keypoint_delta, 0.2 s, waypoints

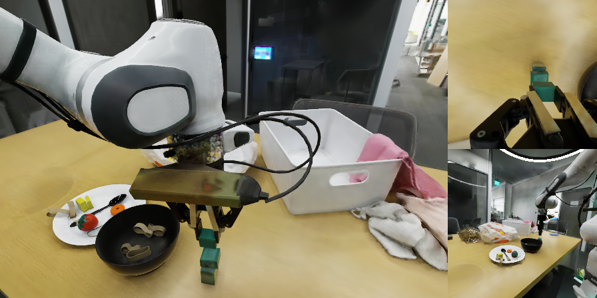R -35 344 319, 4 100 -2, -98 4 20, 32. Camera 457, -1 47 88, 100 2 0

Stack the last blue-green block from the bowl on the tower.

R498518502471501502533499489
